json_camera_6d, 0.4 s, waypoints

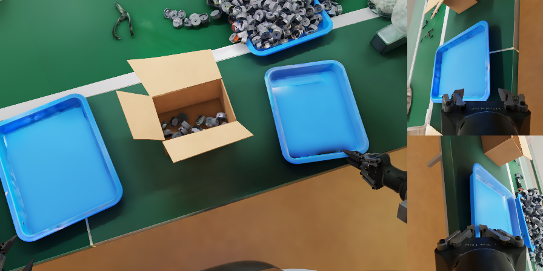R 360 47 1023, -54 -38 75, -9 -86 -50, 9. L -388 247 865, 9 -43 90, 32 87 39, 70. Camera 993, 0 -37 -93
{"right": {"position": [0.360, 0.047, 1.023], "rotation": [-0.836, 0.339, -0.432, -0.092, -0.862, -0.498], "gripper": 0.009}, "left": {"position": [-0.388, 0.247, 0.865], "rotation": [0.944, -0.252, -0.212, 0.318, 0.866, 0.387], "gripper": 0.070}}

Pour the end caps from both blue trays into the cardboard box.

{"right": {"position": [0.359, 0.046, 1.023], "rotation": [-0.831, 0.344, -0.436, -0.094, -0.861, -0.500], "gripper": 0.030}, "left": {"position": [-0.388, 0.247, 0.865], "rotation": [0.944, -0.252, -0.211, 0.317, 0.866, 0.387], "gripper": 0.070}}
